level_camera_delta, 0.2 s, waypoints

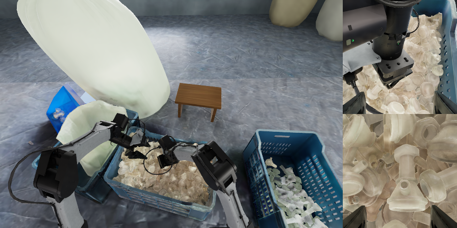R -47 887 424, -30 93 21, 89 19 41, 59. L -130 713 398, 78 62 -11, -13 -1 -99, 63. Camera 1156, -1 74 67, 100 1 0

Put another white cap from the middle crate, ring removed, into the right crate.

R501531501498501498499 L500500500500500500501
